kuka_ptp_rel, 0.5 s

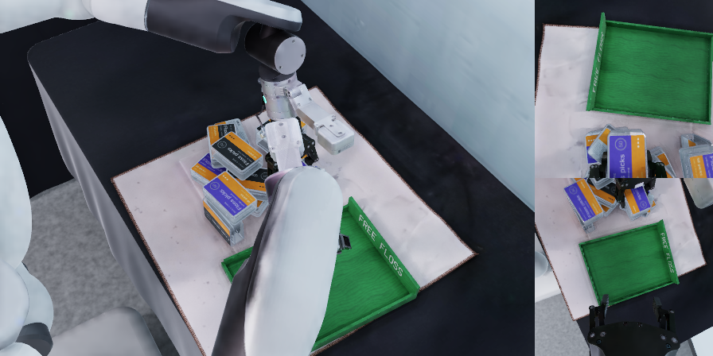R joints 58 66 -52 -118 17 63 61, 403 -195 205, 28 29 -91, 92 -34 17, 69. L joints -77 14 88 -60 -21 48 -61, 506 14 80, 3 -26 -96, -99 -13 0, 58. Camera 141 -550 932, 30 54 -79, 88 -48 0

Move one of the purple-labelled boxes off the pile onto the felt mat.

L: PTP_REL {A1 -8.27, A2 5.88, A3 3.74, A4 -6.44, A5 -5.25, A6 1.55, A7 -2.86}
L: GRIP(16.4)
